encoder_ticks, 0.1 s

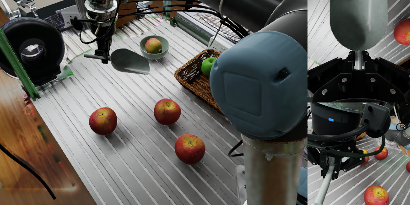R joints -1 -65 64 -93 -86 137, 688 132 173, 8 7 -99, -69 73 0, 17. Camera 121 391 712, 46 -39 -80, -64 -77 1
2041,1307,2778,989,1074,3610,17

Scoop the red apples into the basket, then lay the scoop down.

2088,1198,2927,954,1077,3531,0
